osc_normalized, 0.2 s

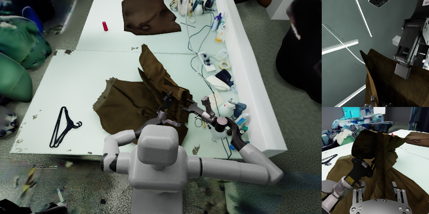R 409 -157 350, 63 75 -21, 75 -66 -8, 62. L 474 -62 367, 68 -32 66, 28 -72 -64, 15. Camera -149 -1 1288, 49 1 -87, 5 -100 2

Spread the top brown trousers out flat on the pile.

[0.065, 0.068, -0.026, 0.001, -0.003, 0.003, -0.80, 0.003, 0.001, -0.002, 0.000, 0.000, 0.000, 1.00]
